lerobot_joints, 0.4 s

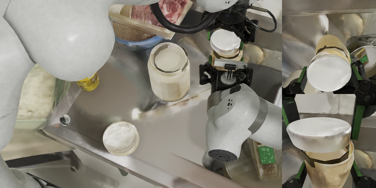R joints 20 56 28 -105 -153 113 151, 605 92 37, 95 25 -21, 25 -97 0, 87. L joints -27 33 3 -98 -2 131 -19, 608 101 108, 0 0 -100, -5 -100 0, 88. Camera -13 -6 891, 42 29 -86, 41 -91 -11
{"right_j1.pos": 19.9, "right_j2.pos": 56.0, "right_j3.pos": 27.9, "right_j4.pos": -104.9, "right_j5.pos": -153.3, "right_j6.pos": 113.4, "right_j7.pos": 151.0, "right_grip.pos": 96, "left_j1.pos": -27.5, "left_j2.pos": 33.1, "left_j3.pos": 2.9, "left_j4.pos": -98.3, "left_j5.pos": -1.8, "left_j6.pos": 130.9, "left_j7.pos": -19.1, "left_grip.pos": 97}

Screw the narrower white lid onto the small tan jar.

{"right_j1.pos": 19.9, "right_j2.pos": 56.0, "right_j3.pos": 27.9, "right_j4.pos": -104.9, "right_j5.pos": -153.3, "right_j6.pos": 113.4, "right_j7.pos": 151.0, "right_grip.pos": 65, "left_j1.pos": -27.4, "left_j2.pos": 34.3, "left_j3.pos": 2.7, "left_j4.pos": -98.0, "left_j5.pos": -1.9, "left_j6.pos": 132.3, "left_j7.pos": -18.9, "left_grip.pos": 80}
